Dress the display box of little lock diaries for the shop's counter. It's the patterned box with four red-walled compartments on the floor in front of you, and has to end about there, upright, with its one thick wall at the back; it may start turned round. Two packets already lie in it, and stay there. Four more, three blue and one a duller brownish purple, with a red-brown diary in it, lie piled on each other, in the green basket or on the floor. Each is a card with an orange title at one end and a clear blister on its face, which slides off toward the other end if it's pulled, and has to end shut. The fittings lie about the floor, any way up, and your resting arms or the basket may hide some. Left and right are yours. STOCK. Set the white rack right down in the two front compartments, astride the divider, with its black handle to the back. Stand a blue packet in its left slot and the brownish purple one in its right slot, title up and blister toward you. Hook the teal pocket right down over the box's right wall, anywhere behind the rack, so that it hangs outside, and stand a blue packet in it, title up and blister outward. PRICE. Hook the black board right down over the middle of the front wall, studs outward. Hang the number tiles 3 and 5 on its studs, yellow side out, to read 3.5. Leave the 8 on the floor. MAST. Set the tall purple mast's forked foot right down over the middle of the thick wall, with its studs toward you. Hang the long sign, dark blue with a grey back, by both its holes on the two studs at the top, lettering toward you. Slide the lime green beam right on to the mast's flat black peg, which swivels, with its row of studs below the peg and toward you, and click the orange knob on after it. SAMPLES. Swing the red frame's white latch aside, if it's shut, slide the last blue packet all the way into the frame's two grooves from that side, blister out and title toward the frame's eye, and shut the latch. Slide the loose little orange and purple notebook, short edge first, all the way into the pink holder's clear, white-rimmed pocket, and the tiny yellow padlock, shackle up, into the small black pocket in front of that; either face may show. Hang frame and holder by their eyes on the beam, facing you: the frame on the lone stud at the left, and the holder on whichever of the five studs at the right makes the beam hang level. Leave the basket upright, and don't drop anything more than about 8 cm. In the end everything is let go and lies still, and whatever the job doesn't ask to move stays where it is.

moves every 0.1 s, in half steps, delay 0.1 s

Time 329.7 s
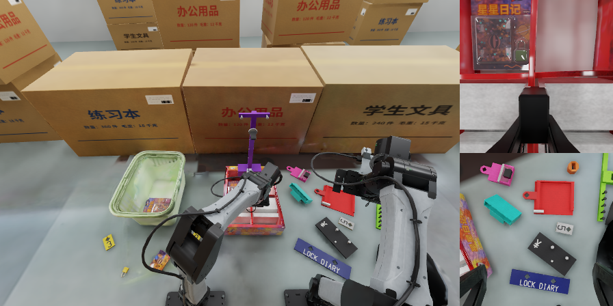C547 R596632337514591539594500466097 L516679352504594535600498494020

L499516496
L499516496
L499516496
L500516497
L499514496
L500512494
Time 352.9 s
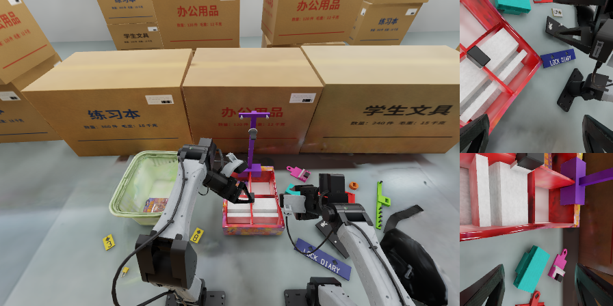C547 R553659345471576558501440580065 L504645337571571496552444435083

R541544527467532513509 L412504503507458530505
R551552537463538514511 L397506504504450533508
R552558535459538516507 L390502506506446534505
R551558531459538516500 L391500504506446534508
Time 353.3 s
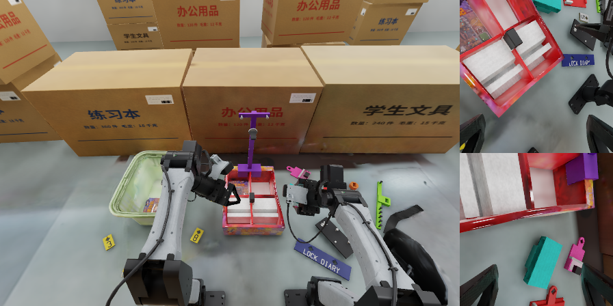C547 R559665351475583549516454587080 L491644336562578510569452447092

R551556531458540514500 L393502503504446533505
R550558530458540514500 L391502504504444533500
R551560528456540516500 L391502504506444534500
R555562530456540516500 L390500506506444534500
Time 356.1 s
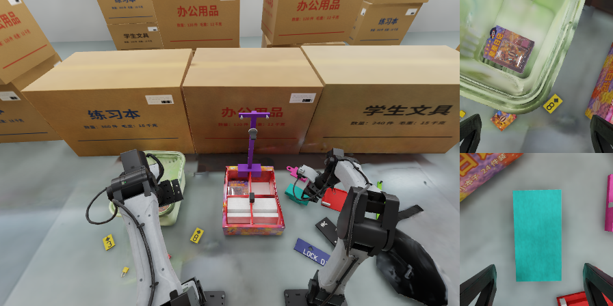C547 R579685369475595517559501581080 L438641331494591542595492530097

L475488500506490511500
L483492500503492508500
L490498501
L496500501
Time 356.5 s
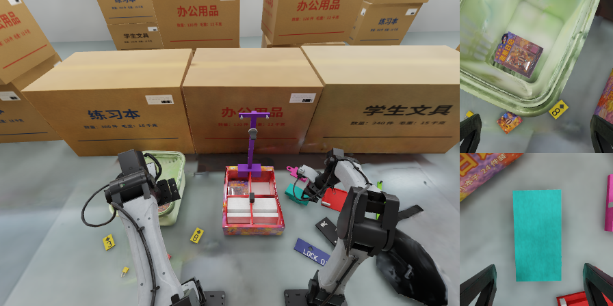C547 R579685369475595517559501581080 L435639331487589544594496535097

hold
hold
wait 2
R496522507503498500495
R493540513504498499495
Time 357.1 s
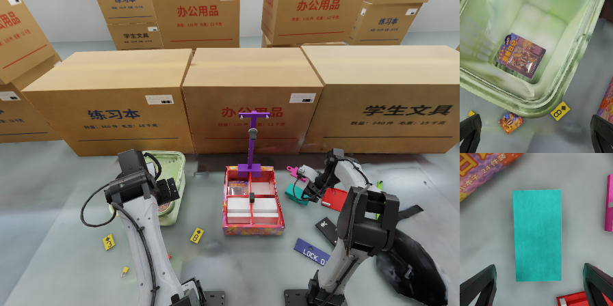C547 R579685369475595517559501581079 L434639331487589544593497535097

R490554513
R486560509
R486552506
R483542506499500499500
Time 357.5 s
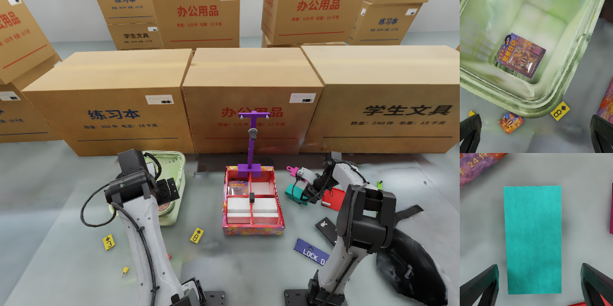C547 R579692370475595518559500581076 L434639331487589544593497535097

R483532503
R484530501
R486532497
R487534496
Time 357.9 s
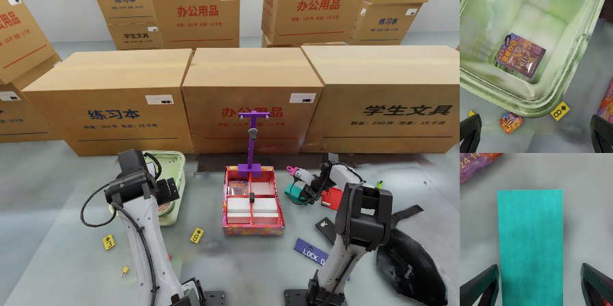C547 R578694371475595519559499581076 L434639331487589544593497535097

R486536494
R484536496
R487530496
R489524494
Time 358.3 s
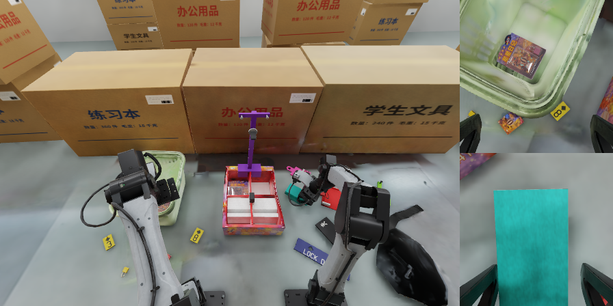C547 R577697371475595519559499581076 L434639331487589544593497535097

R492518494
R490518493
R492518492
R492518492
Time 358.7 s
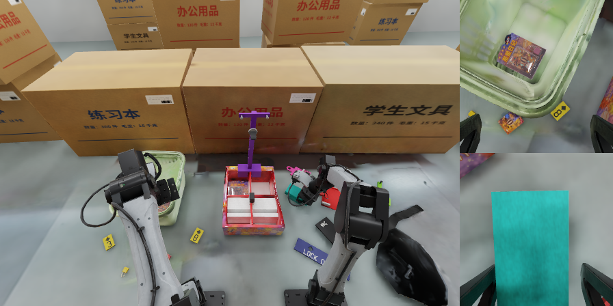C547 R577697372476595519559499581076 L434639330487589544593497535097

R493514493
R497508497
R499504499
hold
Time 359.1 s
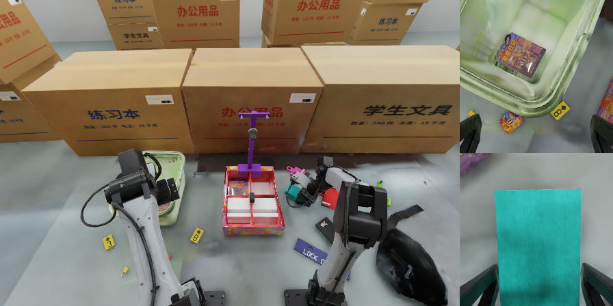C547 R576699371476595518559500581076 L434639330487589543593497535097

hold
hold
hold
R496500490494498503467 L531500503501516493496
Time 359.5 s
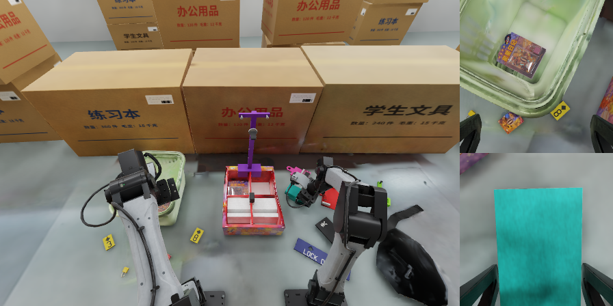C547 R576699371476596518559500581076 L434639330487589543593497535097

R494502480489500503467 L561502507500530486500
R494502480489500503483 L562502506500530486500
R494472489493500504490 L578500507501536482493
R494442497497498506490 L586498507501540476493
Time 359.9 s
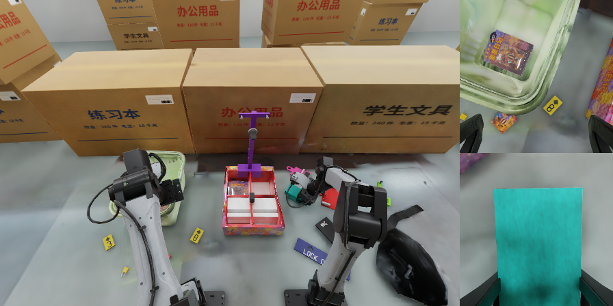C547 R576699370476596516559501581054 L441640332497590544597492525091

R494444500499498504489 L571496506503534480500
R489424506513492504490 L576494506503536477495
R480412500521486504490 L582492508503540475495
R467394490533474504490 L598490510503548469492
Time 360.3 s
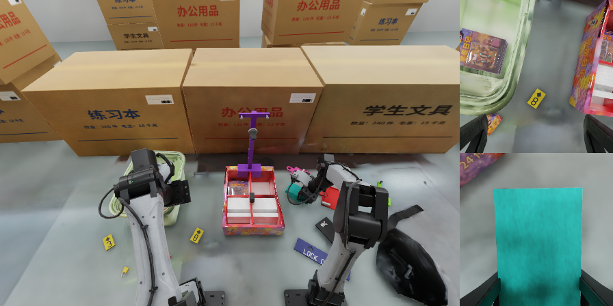C547 R576694370475596516558502581054 L452642333513590542598482508083

R456388482538466504490 L603486510506550466494
R448398468540460503490 L603484510507550465492
R443410463540456503490 L602482508510550465494
R442418462541456501490 L599480508510550465493
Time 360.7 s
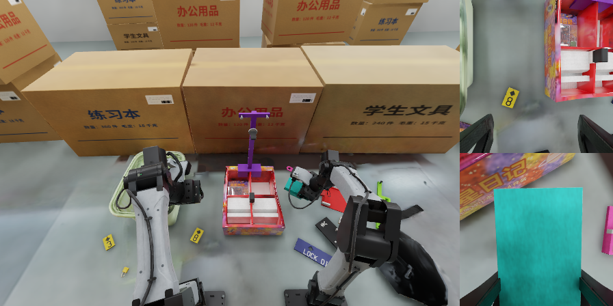C547 R569680365472592528545487589054 L466642336536586536593467486072

R442420465542456500490 L598480507510550465500
R441420466544456499490 L598480507508550463500
R441420469545454497490 L596478506508550463500
R441424466545456497490 L595478504508548463500
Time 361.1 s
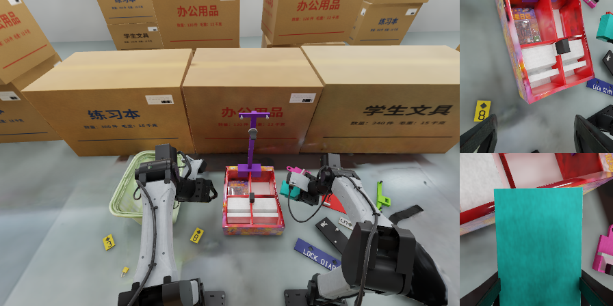C547 R561671358468587536526471592054 L479643338555579526582454466069

R439428465545456497490 L596476503511548463500
R439432462545456497490 L596476500511548463500
R439432465548456497490 L596476500511548463500
R439434462548458497490 L592478501511548463500
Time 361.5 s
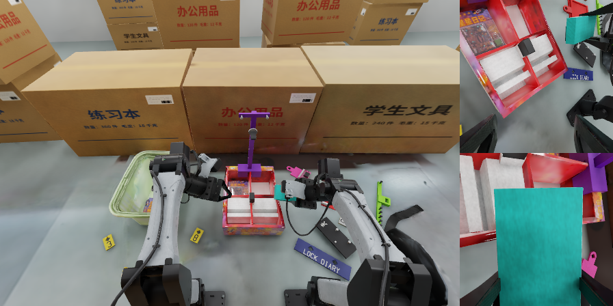C547 R552663350462581545506454589054 L493644339570570512565444448069

R441436460548460497490 L591478503513546462500
R443440458548462497490 L588478503513544465500
R450446462547466499490 L581478501513540467500
R460454472540472500490 L565478500511534472500
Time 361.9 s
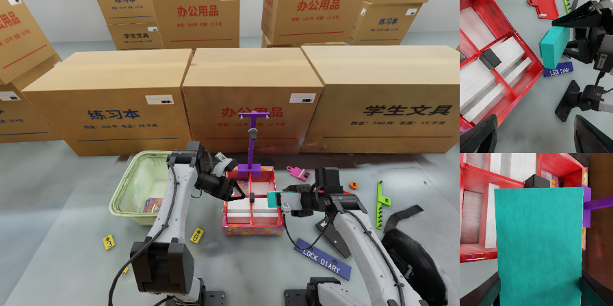C547 R543657341455573552489438578054 L506645340580560497544438436069

R470460482533478501490 L555478499511528475500
R475464489528482503490 L549478499510524476500
R479466490525486503490 L545478497508522477500
R482468490524488504490 L541478499507518479500
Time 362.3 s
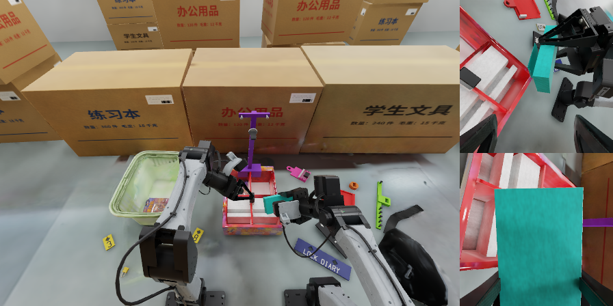C547 R540655338451568555483431571054 L513645340583555489532437429069

R484466493524488504490 L535478499506516480500
R484468493521490504490 L534478497504514482500
R484470496518490504490 L528478497504512482500
R484470493518490504490 L521478496503508486500
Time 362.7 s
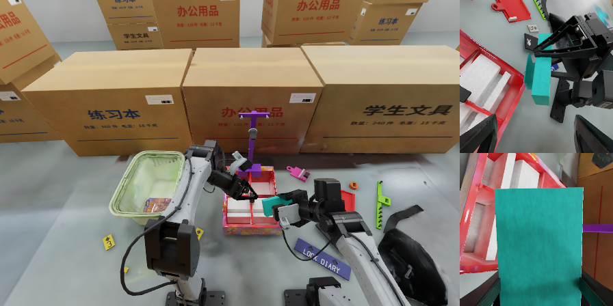C547 R539654336450566556481428567054 L517645341584552484525437426069

R486472492520490503490 L516478496503506486500
R487472493518490504490 L516478496501504487500
R489472497517492503490 L516480496501504487500
R492472500516494504490 L513480496500504489500
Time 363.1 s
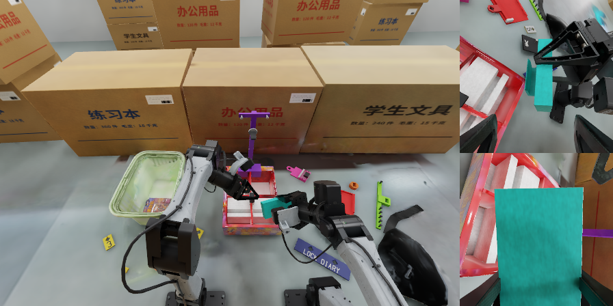C547 R538654334448564557480426565054 L518645341585550484523437425069

R493474501514494503490 L511482497501504490500
R493474501514494503490 L507488499500502494500
R493474501514494503490 L504496496
R493476501511496503490
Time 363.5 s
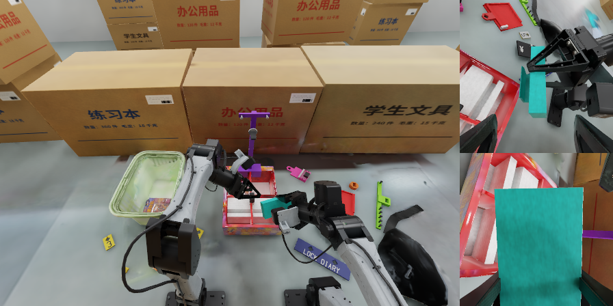C547 R538653334448562558479425562054 L519642341587547483519438424069

R496484501508496503490
R497492503
R499496501
hold
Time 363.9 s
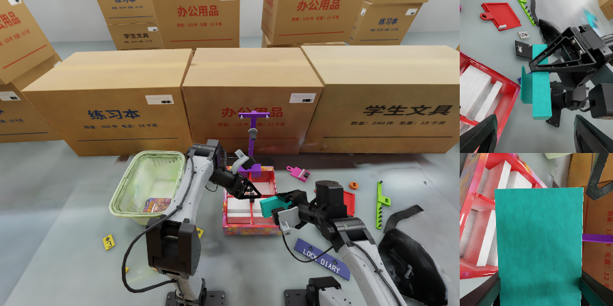C547 R537651334445559559479422559054 L520642340587547483519437424069

hold
hold
L510510499501498501500
L520516497
L527520496
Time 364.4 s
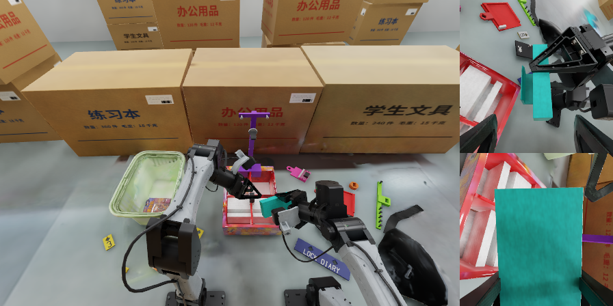C547 R537651334445559559479422559054 L521644340587547482519436425069

L517508497506496500500
L511500500510496499500
L508494497511496500500
L511496494508496500500
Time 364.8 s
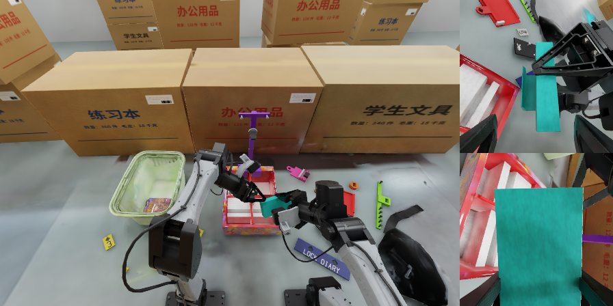C547 R537651334445559559479422559054 L524647339587546481519435427069

L511498491507496501500
L510502493507496501500
L508500494507496501500
L504498499507496501500
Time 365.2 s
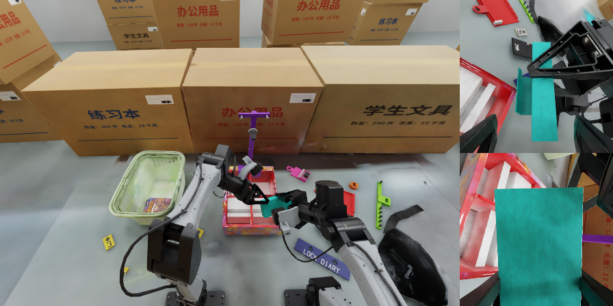C547 R537651334445559559479422559054 L527648338587546481519434427069

L500494500507496501500
L496494501508498503500
L496494499508498503500
L496494499508498503500
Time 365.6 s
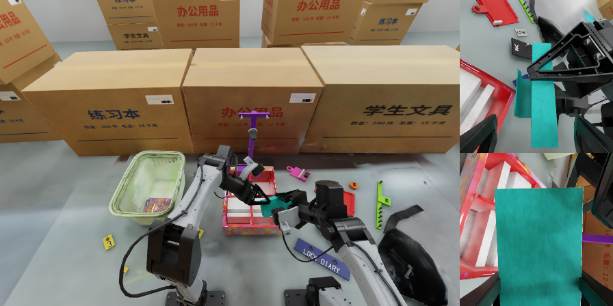C547 R537651334445559559479422559054 L527648338587546482519434427069

L496494499508498503500
L496496499507498501500
hold
hold
L500504503
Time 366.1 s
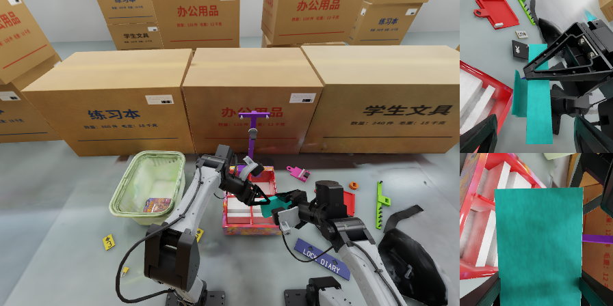C547 R537651334445559559479422559054 L527647338587547484520437425068

hold
hold
L508506503503500500500
L518510504504500499500
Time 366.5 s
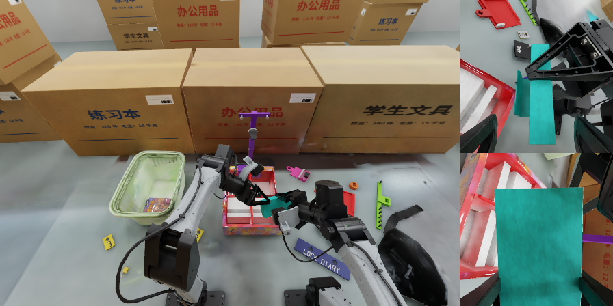C547 R537651334445559559479422559054 L527648338587547484520437425068

L518508504
L518504504
L516500504
L517502500
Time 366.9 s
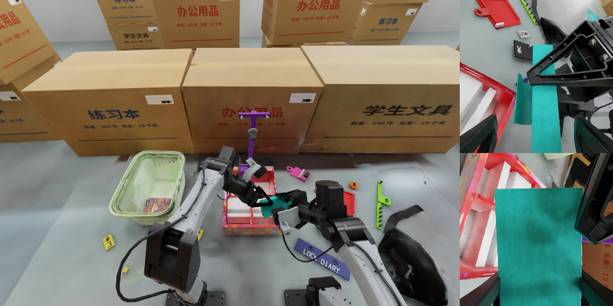C547 R537651334445559559479422559054 L530650338587547484520437425068

L516504499500500500500
L516504499
L516504499
L513506499
